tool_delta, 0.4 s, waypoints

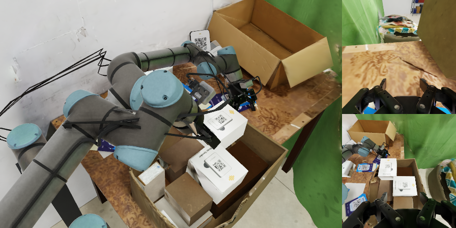R 87 694 518, 35 88 31, 65 1 -76, 88. L 351 1104 928, 35 77 -54, -84 0 -55, 88. Camera 1126, 0 76 65, 100 0 0

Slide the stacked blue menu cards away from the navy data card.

R500500500500500500501 L494501507500500500499
